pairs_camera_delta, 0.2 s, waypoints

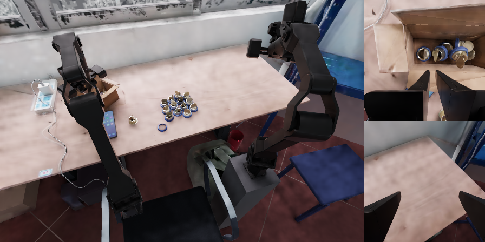R 334 -256 715, 11 -15 98, 99 14 -9, 86. L -400 -118 783, -20 54 82, 54 -64 55, 9. Camera 658, 0 -64 -77

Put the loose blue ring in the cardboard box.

R: position x=+0 y=+0 z=+0 grip=+1 | L: position x=+60 y=+11 z=-13 rotation rx=-0.1 ry=-1.5 rz=-2.7 grip=+5
